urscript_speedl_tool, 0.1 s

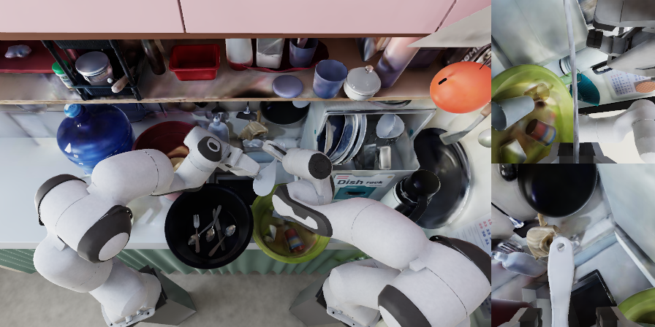R 136 895 549, -24 78 57, 81 48 -32, 39. L 44 922 487, 81 49 -32, 33 -84 -44, 3. Camera 1233, 0 86 51, 100 0 0

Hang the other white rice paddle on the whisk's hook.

speedl(in_tool([-0.003, 0.000, 0.029, 0.00, 0.00, 0.00]), a=5) # right
rq_move(129) # right
speedl(in_tool([0.000, 0.000, 0.000, 0.00, 0.00, 0.00]), a=5) # left
rq_move(254) # left
